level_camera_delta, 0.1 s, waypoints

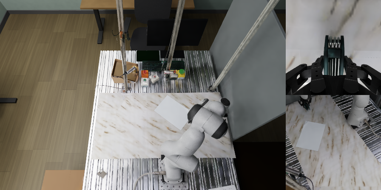R 584 1503 551, 0 100 0, 1 0 -100, 40. Camera 1575, 0 89 46, 100 0 0

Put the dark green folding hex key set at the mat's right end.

R534511499500494500460
